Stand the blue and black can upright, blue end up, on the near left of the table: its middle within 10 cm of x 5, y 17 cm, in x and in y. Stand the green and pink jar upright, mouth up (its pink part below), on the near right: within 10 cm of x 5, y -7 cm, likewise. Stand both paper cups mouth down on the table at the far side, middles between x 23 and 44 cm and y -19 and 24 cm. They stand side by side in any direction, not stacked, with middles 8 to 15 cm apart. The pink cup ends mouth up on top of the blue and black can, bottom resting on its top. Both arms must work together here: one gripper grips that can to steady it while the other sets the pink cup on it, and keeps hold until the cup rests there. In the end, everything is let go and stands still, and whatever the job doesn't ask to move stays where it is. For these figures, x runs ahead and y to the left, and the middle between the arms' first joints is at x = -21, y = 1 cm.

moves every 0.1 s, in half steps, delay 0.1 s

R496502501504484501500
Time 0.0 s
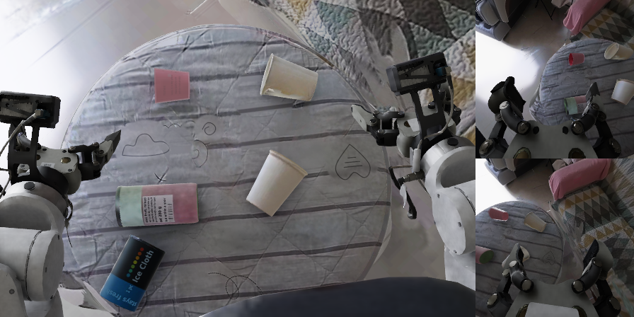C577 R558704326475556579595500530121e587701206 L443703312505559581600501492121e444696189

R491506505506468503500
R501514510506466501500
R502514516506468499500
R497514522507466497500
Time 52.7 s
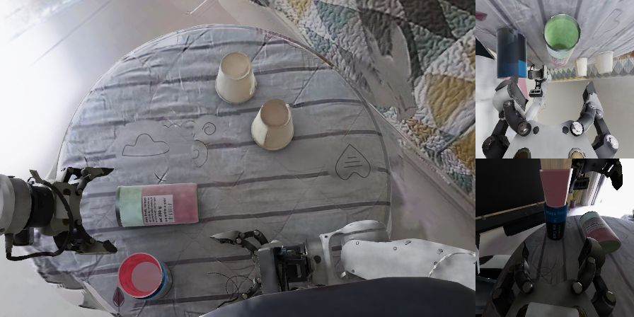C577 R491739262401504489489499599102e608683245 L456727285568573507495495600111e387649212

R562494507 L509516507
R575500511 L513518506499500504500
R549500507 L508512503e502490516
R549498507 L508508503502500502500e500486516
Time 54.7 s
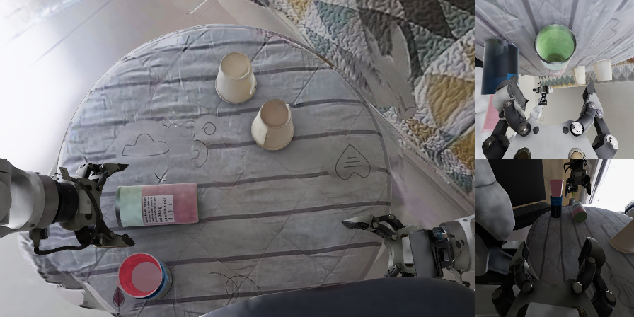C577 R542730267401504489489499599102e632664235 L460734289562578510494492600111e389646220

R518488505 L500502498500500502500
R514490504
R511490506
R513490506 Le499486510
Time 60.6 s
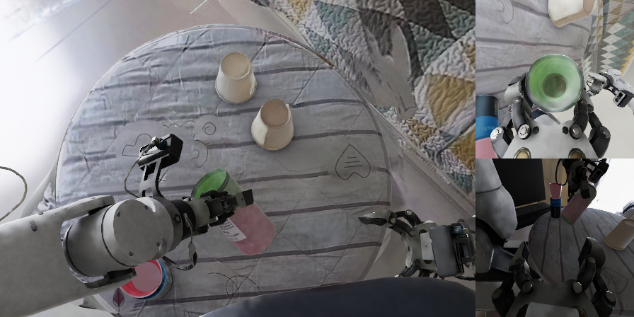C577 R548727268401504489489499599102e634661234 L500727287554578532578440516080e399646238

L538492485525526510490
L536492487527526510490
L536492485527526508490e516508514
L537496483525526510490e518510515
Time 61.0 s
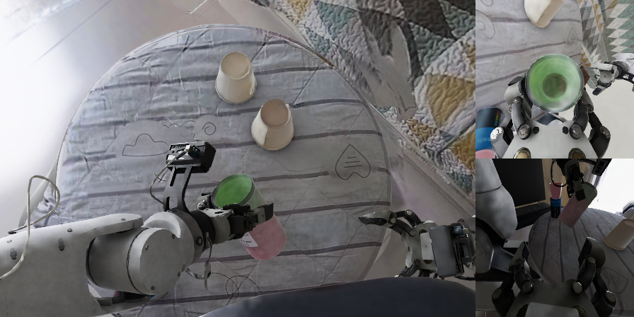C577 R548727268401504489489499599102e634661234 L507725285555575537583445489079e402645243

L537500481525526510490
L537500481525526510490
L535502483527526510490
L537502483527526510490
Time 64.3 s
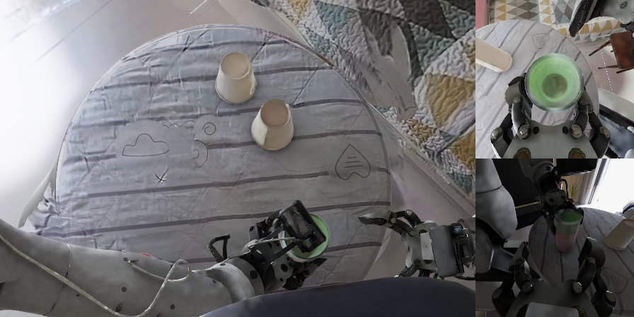C577 R548727268401504489489499599102e634661234 L530736277562561548559504419079e428649259

hold
L500500500500500500525
L500500500500500500525
L500500500500500500520
hold
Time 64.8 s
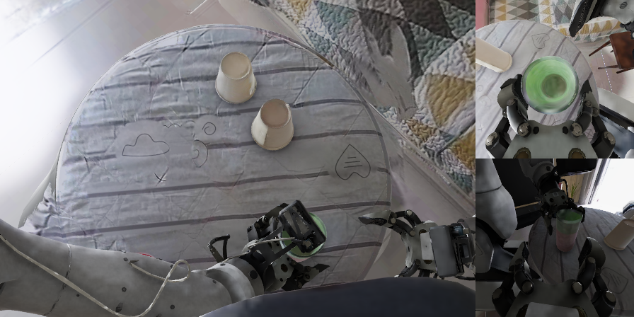C577 R548727268401504489489499599102e634661234 L530736277562561548559504419101e427649259

hold
hold
L484488488
L467476475
L449464462
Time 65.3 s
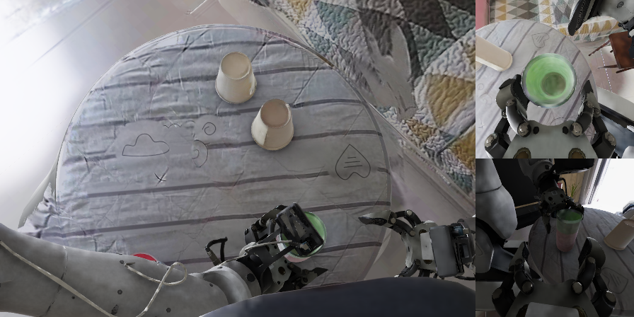C577 R548727268401504489489499599102e634661234 L528735275562561548559504419103e425648258

L442456455
L442444455
L445432460e430454466
L469454479e453474473
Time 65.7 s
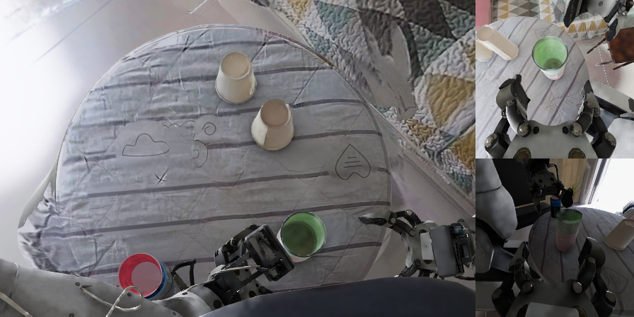C577 R548727268401504489489499599102e634661234 L517725266563561548558504419103e415641255

L488484496
hold
hold
hold
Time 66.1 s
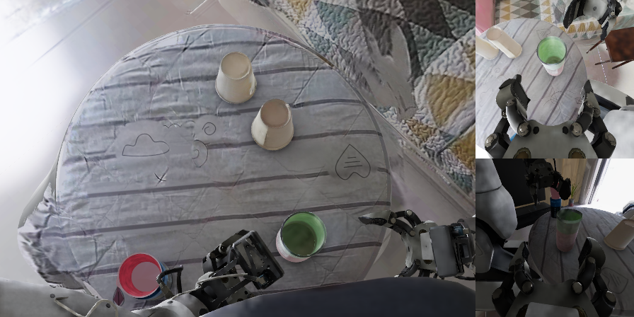C577 R548727268401504489489499599102e634661234 L514722264562561548559504419103e410639252

hold
hold
hold
hold
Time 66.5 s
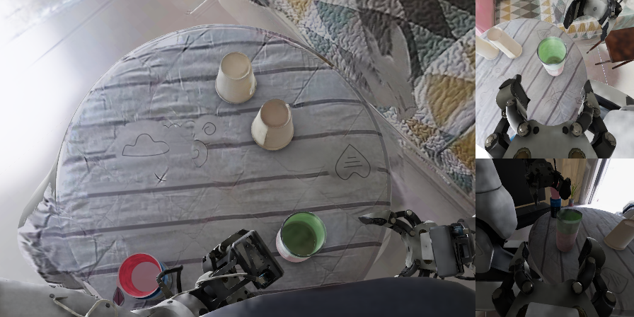C577 R548727268401504489489499599102e634661234 L514721264562561548559504419103e410639252

hold
hold
hold
hold
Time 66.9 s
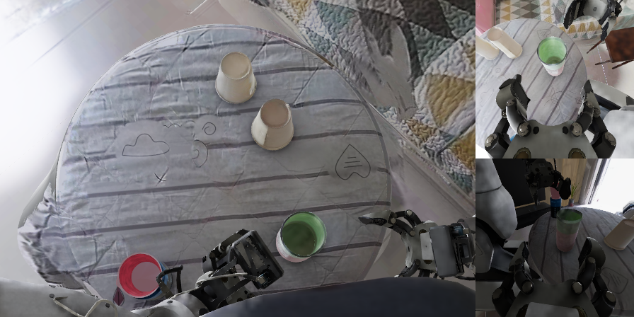C577 R548727268401504489489499599102e634661234 L514721265562561548559504419103e410639252

hold
hold
hold
hold
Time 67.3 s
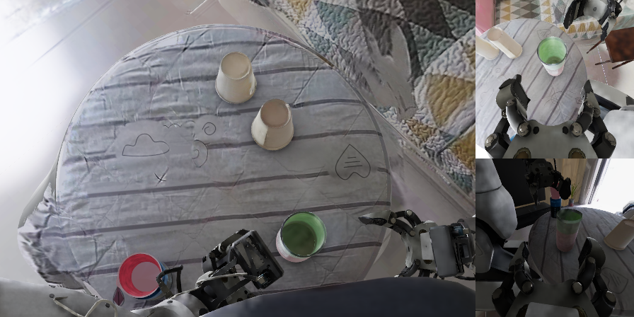C577 R548727268401504489489499599102e634661234 L514721264562561548559504419103e410639252

done
